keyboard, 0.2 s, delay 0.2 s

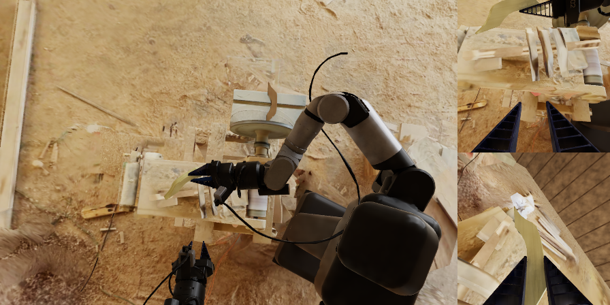R -118 1036 85, -96 27 -8, -25 -70 67, 25. L -97 1035 -128, 5 69 72, 100 -7 1, 37. Camera 1172, 0 99 16, 100 0 0

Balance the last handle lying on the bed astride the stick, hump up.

R> d20 r8 s14 i12 q8 j5 x25 L> d7 r20 w40 k9 e12 j3
